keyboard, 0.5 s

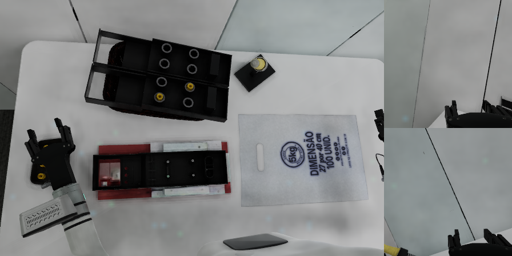R 627 694 212, -17 1 99, 91 39 15, 47. L -234 675 139, -40 5 91, 90 -14 40, 50. Camera 858, 13 97 22, 99 -14 0

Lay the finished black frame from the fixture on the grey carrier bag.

R> a55 f2 s7 k8 q18 l5 x9 L> a13 f21 s8 k15 q5 l1 x8
